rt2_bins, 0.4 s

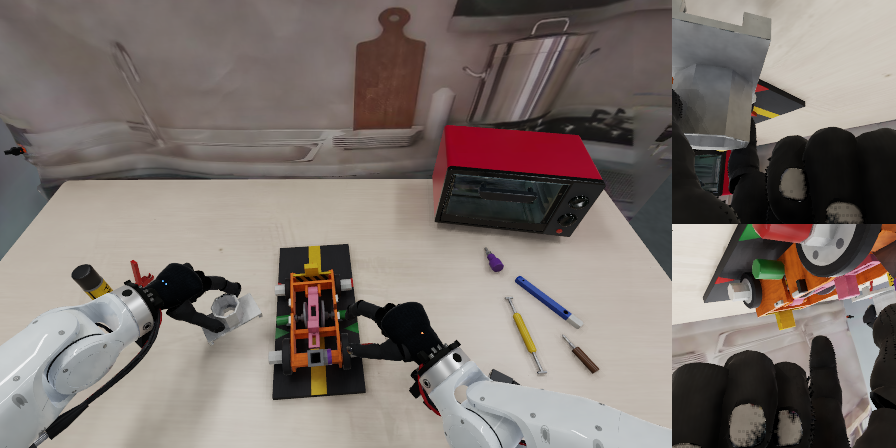R 382 -34 117, 2 91 -42, -98 -6 -18, 35, tips -12 -131 195, -3 -180 191, -4 -127 90, 6 -125 86, 10 -127 69. L 433 208 105, -10 -49 -87, 98 -20 0, 44, tips -36 129 192, -29 182 186, -11 134 94, -1 132 79, 10 126 67. Camera 93 -15 699, 68 1 -73, 0 -100 -2

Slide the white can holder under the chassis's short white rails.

0 109 138 131 121 102 129 146 128 128 128 128 128 128 128 128 128 128 128 128 128 128 128 138 92 135 128 129 99 255 128 128 128 128 128 128 128 128 128 128 128 128 128 128 128
